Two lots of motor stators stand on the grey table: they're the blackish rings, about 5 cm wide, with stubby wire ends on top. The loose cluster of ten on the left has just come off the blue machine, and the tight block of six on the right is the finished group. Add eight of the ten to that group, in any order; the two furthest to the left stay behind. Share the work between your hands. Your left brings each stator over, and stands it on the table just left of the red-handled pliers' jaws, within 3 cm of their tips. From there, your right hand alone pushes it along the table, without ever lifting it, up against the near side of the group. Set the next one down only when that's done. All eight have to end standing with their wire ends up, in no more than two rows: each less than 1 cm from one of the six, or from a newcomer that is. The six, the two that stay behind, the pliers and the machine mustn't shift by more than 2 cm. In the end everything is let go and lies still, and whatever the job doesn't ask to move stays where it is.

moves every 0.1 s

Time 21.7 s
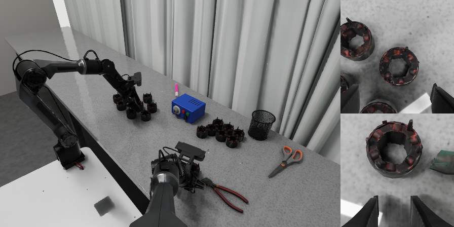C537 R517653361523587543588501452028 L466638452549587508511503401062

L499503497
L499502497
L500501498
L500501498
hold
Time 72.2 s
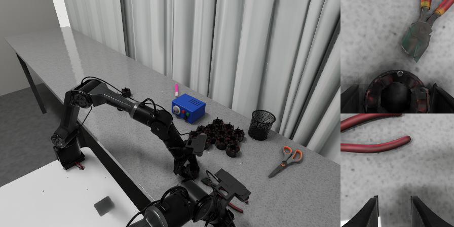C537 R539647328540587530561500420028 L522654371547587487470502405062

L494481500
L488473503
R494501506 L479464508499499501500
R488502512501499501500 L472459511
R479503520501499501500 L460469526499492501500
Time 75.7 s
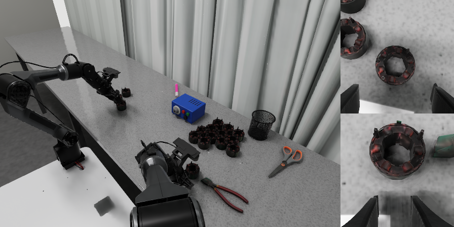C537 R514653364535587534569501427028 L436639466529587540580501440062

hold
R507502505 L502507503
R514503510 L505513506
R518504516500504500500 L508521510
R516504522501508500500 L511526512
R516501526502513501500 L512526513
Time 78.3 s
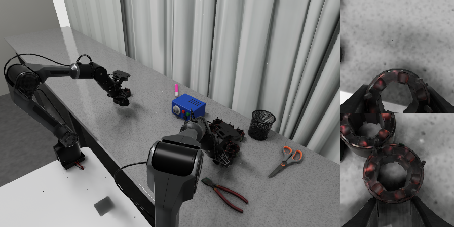C537 R551655383544588517544496410028 L446643467527589537581500441046

R483492500506499501500 L500484500504500498490
R486490503506499500500 L499486501504500499490
R491490505506500500500 L500487502504500499490
R495490506506500500500 L499487502504501499490
R496490506506500500500 L499487502504501499490
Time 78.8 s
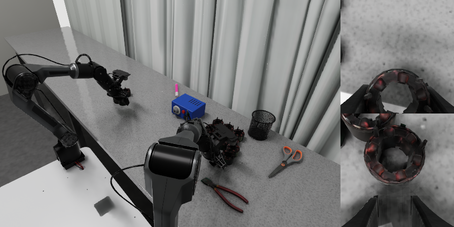C537 R548655382543588518544496411028 L446641467528588538581500441046

R496490506505500500500 L500489502503501499490
R497489507505500500500 L500493502
R497491506505500500500 L500497501
R498493505504500500500
R499496504
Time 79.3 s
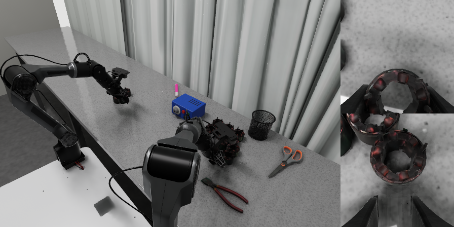C537 R547653383544587521544500410028 L446639467529587539580500440046

R499499502
hold
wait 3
R494495497 L506500492500503500490
R487491494 L513500484500505500490
R481488480499499500500 L524500469500510500490
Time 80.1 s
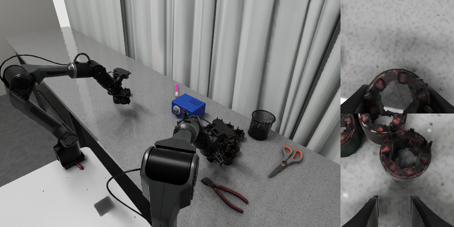C537 R544650383544587524545502411028 L449639464531587538577501436046

R478488466498499500500 L532501459499514500490
R482494446497497500500 L539501448499518500490
R487499434496495500500 L544502440499520500490
R494506426496494500500 L547501437499521500490
R500509425495493500500 L549501437499521500490
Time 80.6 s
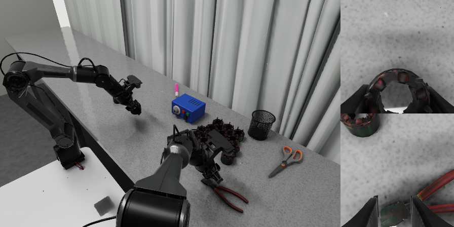C537 R538645360543586527550503413028 L466638441542587528556500417046

R502511427496492500500 L550503437500521501490
R502512429496491500500 L550503437500522502490
R501512439496491501500 L550502437501522501490
R500512449496492501500 L549501437501522501490
R499511465496493502500 L549501436501523500490
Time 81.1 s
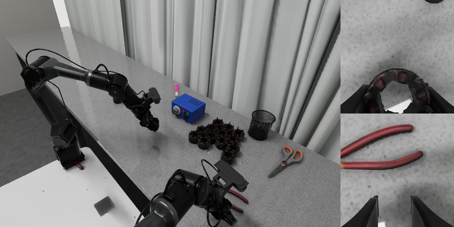C537 R540645333543585530557501418028 L487638415547587513526500404046

R498511475496494503500 L549500436501523500490
R498510488497496503500 L549498435501524500490
R498510498498497504500 L549497434500524499490
R499510503499499504500 L547496435500524499490
R500509504500500504500 L545496435500524499490
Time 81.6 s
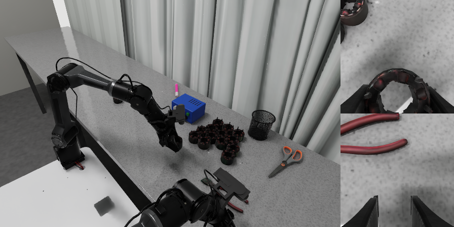C537 R539645327543585530561498421028 L509639389549587498492502400046

R500509504500500504500 L539500442500521499490
R500509504500500504500 L533504448499519499490
R500508504500500504500 L521507464499513499490
R501505503 L513507475498509498490
R501502502 L505504486498504498490
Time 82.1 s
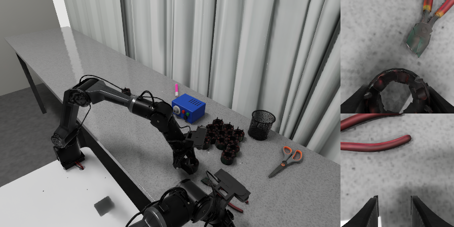C537 R539647328540587530561500421028 L521649373544589489471503404046

L503500491497502496490
L502497493497501495490
L501498494497500495490
L500494495497500496517
L499489495497500497517
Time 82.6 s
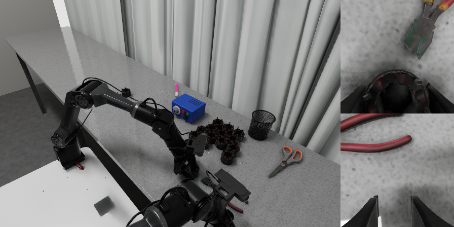C537 R539647328540587530561500421028 L522654372545589488470503405055

L499480496497500497512
L498476496497500497500
L493466499497500498500
L487459501
R494501506 L477450507
